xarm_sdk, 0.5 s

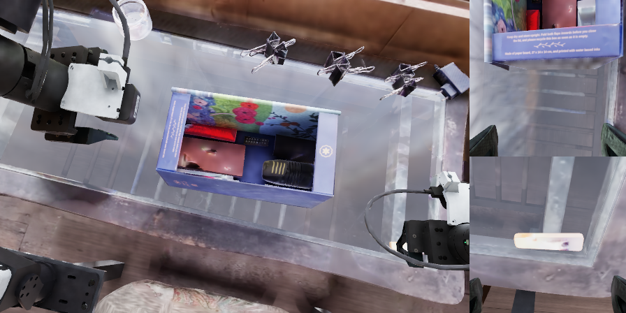R 199 -329 74, -4 -1 -100, 16 -99 0, 92. L 273 199 201, 18 -41 -90, -98 -8 -16, 71. Camera 124 4 625, 28 3 -96, 21 -98 3
right.set_servo_cartesian([199.1, -328.9, 73.8, 179.8, 2.1, 8.9])
right.set_gripper_position(799)
left.set_servo_cartesian([272.6, 199.4, 200.9, -169.7, -24.5, -89.7])
left.set_gripper_position(613)

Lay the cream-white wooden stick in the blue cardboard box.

right.set_servo_cartesian([200.1, -332.2, 72.8, 180.1, 0.2, 7.3])
right.set_gripper_position(803)
left.set_servo_cartesian([272.8, 199.4, 201.0, -169.7, -24.5, -89.7])
left.set_gripper_position(611)
